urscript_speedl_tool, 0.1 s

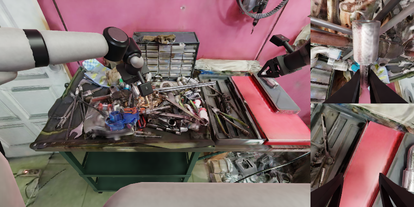R 438 348 513, -28 82 50, 91 6 41, 49. L -97 374 490, -26 90 35, -83 -2 -56, 12. Base. Camera 505, 0 71 70, 100 0 0

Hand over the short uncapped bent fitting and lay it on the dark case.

speedl(in_tool([-0.056, -0.110, 0.004, 0.20, -0.18, -0.03]), a=5) # right
rq_move(115) # right
speedl(in_tool([0.056, -0.025, -0.067, 0.35, 0.13, -0.09]), a=5) # left
rq_move(255) # left
set_base([0.000, 0.000, 0.00])
